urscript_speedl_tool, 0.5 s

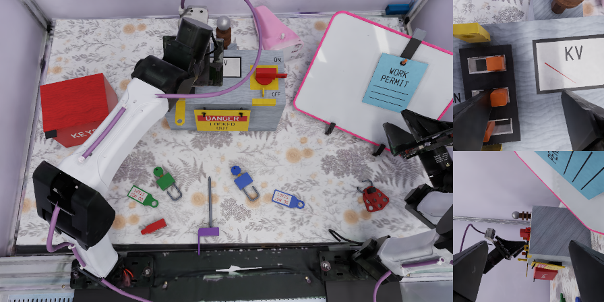R 403 712 308, -32 -6 95, 4 100 8, 87. L -63 692 425, 12 71 70, 99 -7 -10, 70. Camera 893, 0 95 31, 100 0 0

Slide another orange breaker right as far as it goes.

speedl(in_tool([-0.001, 0.000, 0.001, 0.00, 0.00, 0.00]), a=5) # right
rq_move(0) # right
speedl(in_tool([-0.015, 0.001, -0.014, -0.08, -0.08, 0.09]), a=5) # left
rq_move(54) # left
